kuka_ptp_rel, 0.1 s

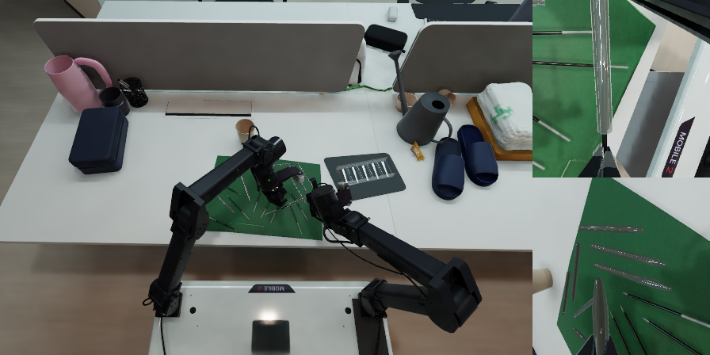R joints 38 71 41 -13 17 97, 312 -133 109, 70 19 -68, -62 -29 -72, 8. L joints -40 127 119 -82 30 25, 279 -35 112, -36 -39 -85, -80 -34 50, 2. Camera -102 11 958, 49 0 -87, 0 -100 0

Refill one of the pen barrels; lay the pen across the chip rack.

R: GRIP(0.0)
L: PTP_REL {A1 0.07, A2 0.55, A3 0.75, A4 -0.38, A5 0.21, A6 0.19}
L: GRIP(14.8)
